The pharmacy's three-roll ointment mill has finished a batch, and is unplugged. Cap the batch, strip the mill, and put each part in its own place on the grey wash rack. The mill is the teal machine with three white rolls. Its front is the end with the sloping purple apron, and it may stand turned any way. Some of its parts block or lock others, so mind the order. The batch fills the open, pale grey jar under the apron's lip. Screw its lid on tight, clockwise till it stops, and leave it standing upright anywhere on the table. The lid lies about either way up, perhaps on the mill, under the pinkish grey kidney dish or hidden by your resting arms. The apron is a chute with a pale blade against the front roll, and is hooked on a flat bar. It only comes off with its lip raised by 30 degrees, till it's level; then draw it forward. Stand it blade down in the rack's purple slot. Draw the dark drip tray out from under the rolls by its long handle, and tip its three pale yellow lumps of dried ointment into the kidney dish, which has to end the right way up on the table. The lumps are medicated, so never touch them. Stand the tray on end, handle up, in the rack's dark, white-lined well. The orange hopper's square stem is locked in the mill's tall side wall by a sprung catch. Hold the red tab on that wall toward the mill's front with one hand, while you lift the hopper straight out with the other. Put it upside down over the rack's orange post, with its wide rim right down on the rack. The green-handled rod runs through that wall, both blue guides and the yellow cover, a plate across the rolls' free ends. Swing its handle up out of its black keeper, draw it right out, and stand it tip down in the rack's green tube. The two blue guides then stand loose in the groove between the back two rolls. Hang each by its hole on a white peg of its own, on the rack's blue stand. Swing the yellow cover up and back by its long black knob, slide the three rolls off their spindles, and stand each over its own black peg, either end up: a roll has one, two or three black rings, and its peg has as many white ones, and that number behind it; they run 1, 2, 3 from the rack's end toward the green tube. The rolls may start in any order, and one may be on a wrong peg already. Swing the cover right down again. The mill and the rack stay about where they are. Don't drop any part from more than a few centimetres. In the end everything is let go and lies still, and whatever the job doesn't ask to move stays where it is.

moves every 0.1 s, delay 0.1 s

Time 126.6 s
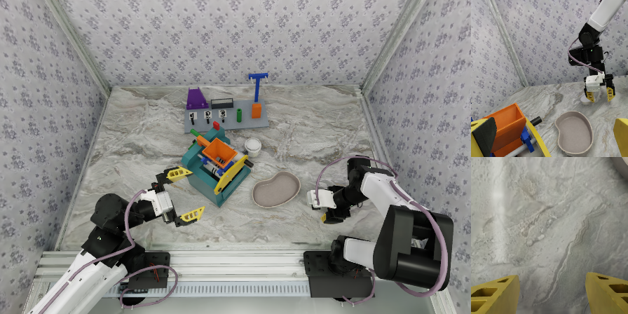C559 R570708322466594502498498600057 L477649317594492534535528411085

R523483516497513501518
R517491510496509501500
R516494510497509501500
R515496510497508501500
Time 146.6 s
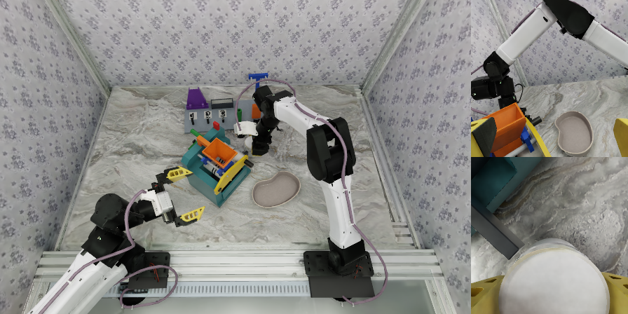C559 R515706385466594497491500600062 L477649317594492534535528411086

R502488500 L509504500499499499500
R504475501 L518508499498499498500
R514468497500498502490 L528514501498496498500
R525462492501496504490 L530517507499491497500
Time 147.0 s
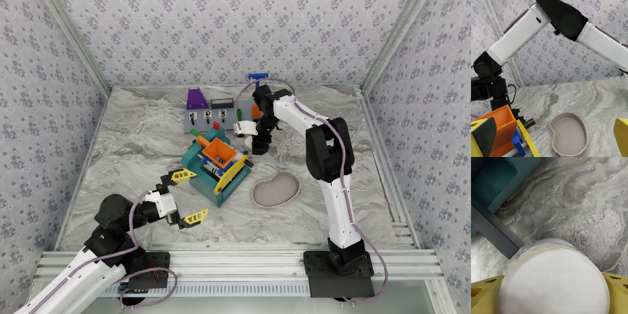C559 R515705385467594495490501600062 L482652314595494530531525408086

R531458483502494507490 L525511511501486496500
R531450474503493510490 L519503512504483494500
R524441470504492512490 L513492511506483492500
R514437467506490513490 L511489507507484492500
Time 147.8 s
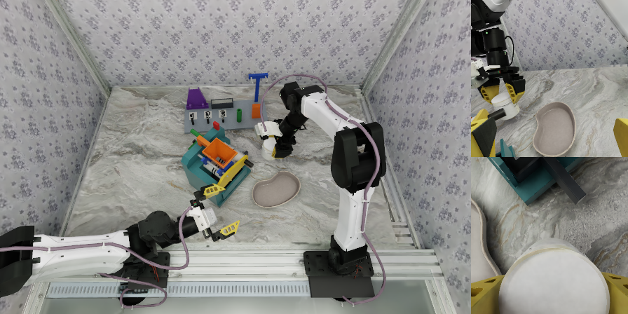C559 R531692372458590490479501598062 L498665312590501543541524412086

R504452450502490513490 L504495497503484493500
R501453449502490513490 L503492498502484492500
R500455448501490513490 L503491498502484492500
R500457446501491513490 L503487499501484491500
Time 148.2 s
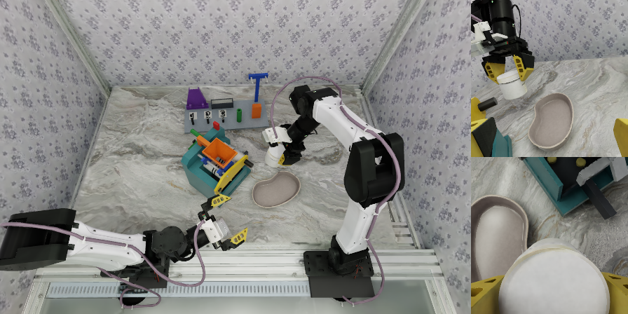C559 R533683360453587486470499595062 L502671308586504551548528417086

R496459445500491514490 L506483503501485490500
R493461443500490514490 L510479507501485490500
R490463443499490514490 L512480509501486490500
R491469455499492512490 L508482506501490491500
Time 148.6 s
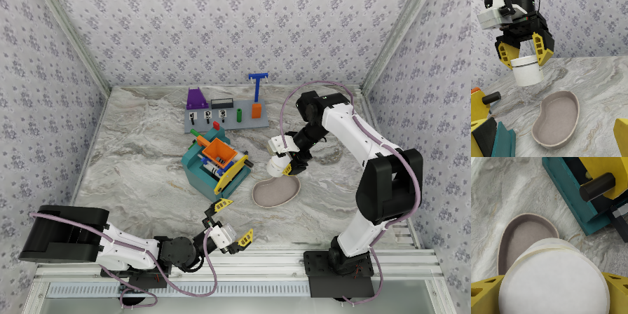C559 R533676347447583482462496592062 L504672308579502561559528424086

R487470453499492512490 L510485508501491492500
R483471451499491513490 L512486510501491493500
R482470446499491513490 L516487511501491494500
R485471455499493512490 L512488509500493495500
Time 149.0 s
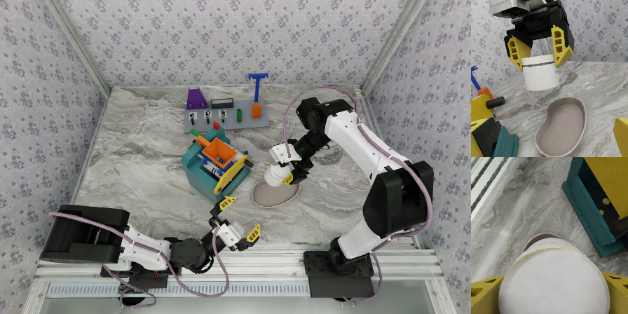C559 R530672337443579477455494589062 L508671310574499567565526429086

R486473461499495512490 L507489508500495495500
R486476466499496511490 L505491508500496496500
R486478466499496510490 L505493508500497497500
R487477469500497509490 L506493507500498497500
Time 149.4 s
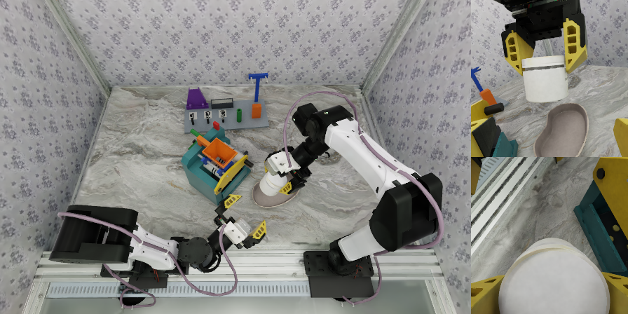C559 R525669328440575472449491586062 L511669312571498570568525431086

R489478474499499509490 L506493506500498497500
R491480477499499508490 L506495504
R491481479499500508490 L506495503
R492482479500500508490 L505495503
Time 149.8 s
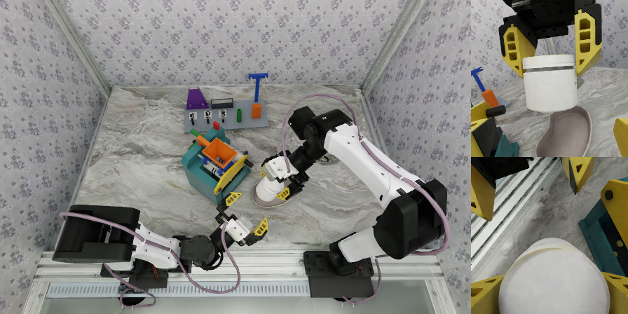C559 R523667325439574470447491584062 L512669313570497571569525432086

R492481479500500508490 L505494504
R492481481501500508490 L506495503
R492482484501500508490 L506496502
R494484486500500508490 L505497501
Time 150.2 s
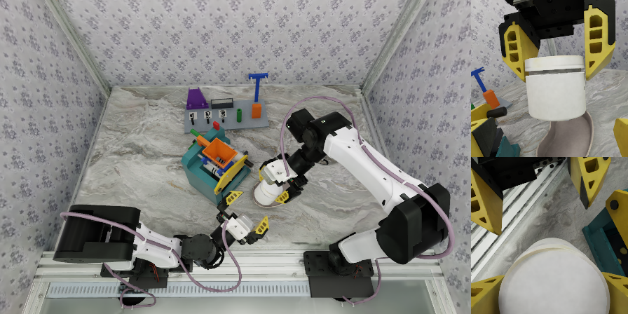C559 R521666322439573469446491584062 L512668314570497572570524433086

R495484488500501507490 L504497501
R496484489501501507490 L504497501
R496485489501501507490 L504497501
R496485489501500507490 L504497500
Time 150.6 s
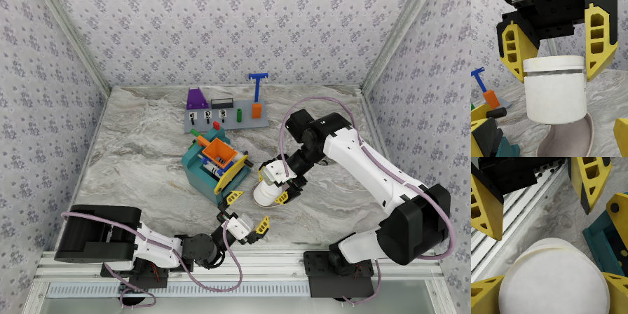C559 R521666321438572469447490584062 L513668315569497572570524433086

R497486490501500506490 L503497500
R498490494501500504490 L502498499
R499495496
hold
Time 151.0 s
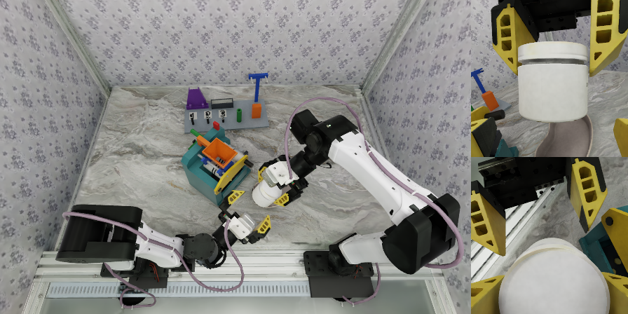C559 R520662319434569470447486584062 L514668315570496572570524433086

hold
L500498500
hold
hold
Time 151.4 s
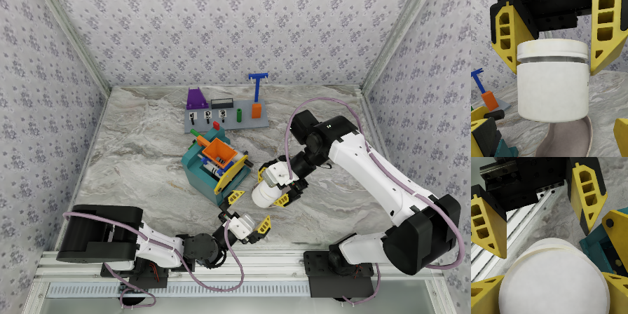C559 R520662319434569470447487584062 L514668314570496572570523433086

hold
L504499504
L508498508
L511499511
L512501511
L509504506
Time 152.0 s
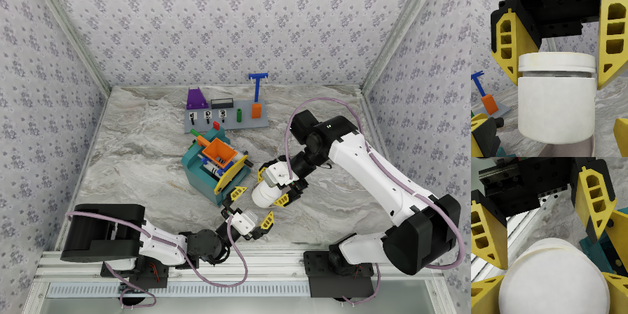C559 R520662319434569470447487584062 L516666317569494572571522434086

L508504505
L508505505500502503500
L508505507500501503500
L507507505500501503500
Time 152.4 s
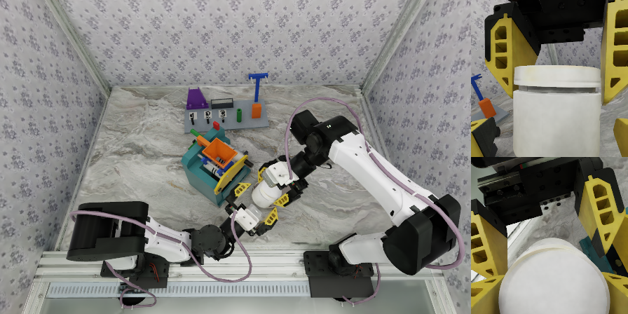C559 R520662319434569470447487584062 L518665319569493572571521433086

L507508503500501504500
L507507504500501504500
L507506505500500503500
L507506506500500503500
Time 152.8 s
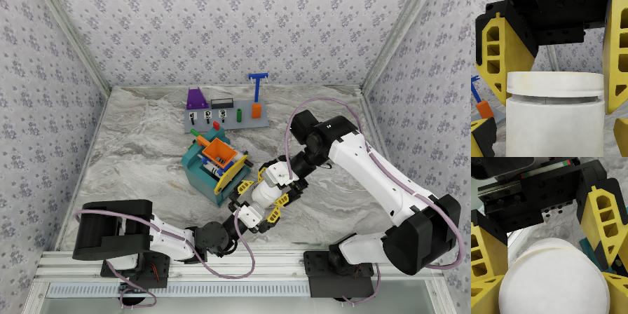C559 R520662319434569470447487584062 L521665321570493572571521433086

L505508503499500504500
L502507502499501504500
L501507500499501504500
L501508500499500504500
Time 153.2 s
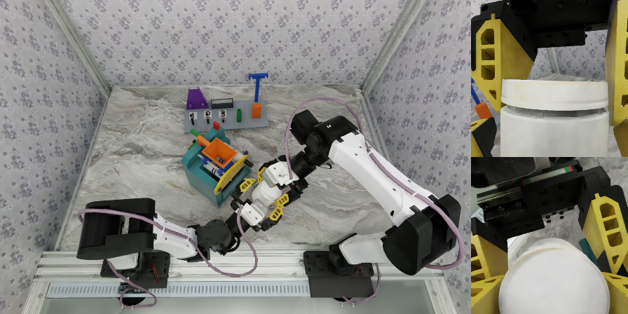C559 R520662319434569470447487584062 L522665322570493571571521433086

L500508500499500504500
L500508500499500504500
L500507500499500504500
L500505500
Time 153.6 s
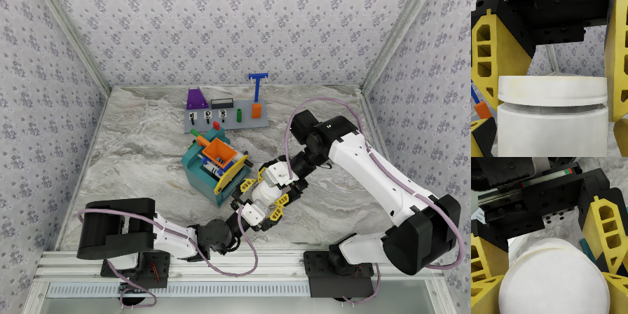C559 R520662319434569470447487584062 L522666322570494571570523433086

L500502500
hold
L499497500
L499496500
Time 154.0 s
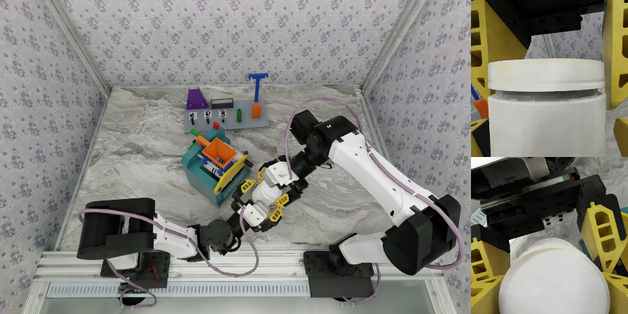C559 R520662319434569470447487584062 L522668322570497571570525433086

L499496500
L499496500
L499496500
L499496500
L499497500
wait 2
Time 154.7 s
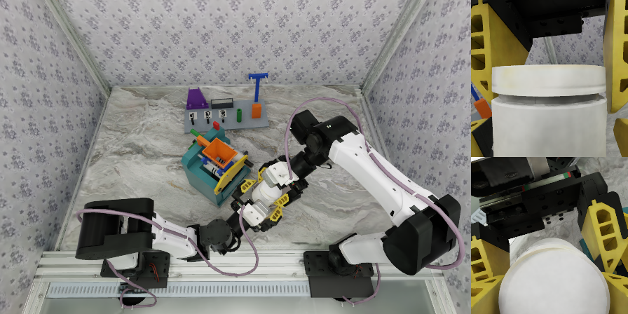C559 R520662319434569470447487584062 L522667322570496571570524433086

L500499500500500499495
L500499500500500499495
L500499500500500499492
L500499500500500499492
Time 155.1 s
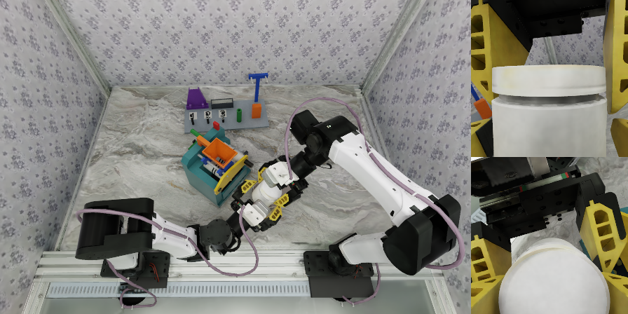C559 R520662319434569470447487584062 L522667322570496571570524433079

L500500500500500499492
L500500500501500499492
L500499500501500499492
L500500500500500500492
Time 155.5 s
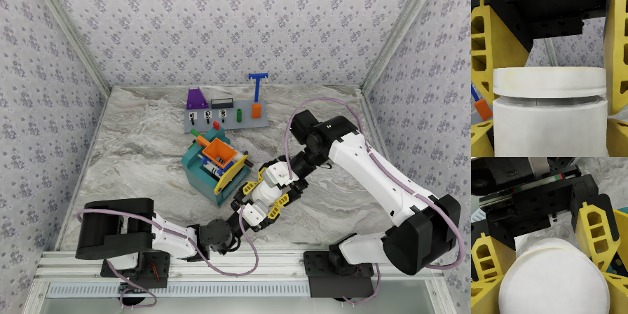C559 R520662319434569470447487584062 L522667322570496571570523433068

L500502500500500501492
L500503500500500501492
L500503500500500501492
L500503500500500501495
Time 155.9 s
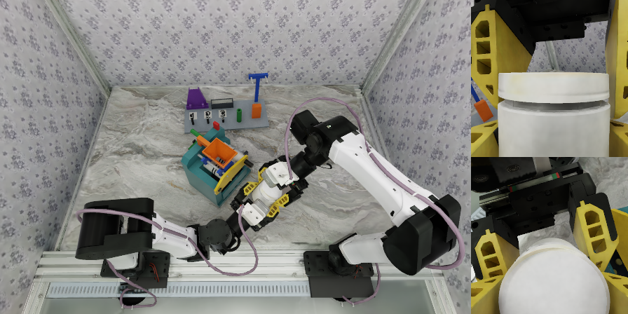C559 R520662319435569470447487584062 L522666322570495571570523433062

L500503500500500501495
L500503500500500501506
L500503500
L500503500
L500503500
L500503500
L500502500
L500502500
L500502500
L500502500
L500502500
L500502500
L500502500
L500502500
R500500500500500501530 L500502500
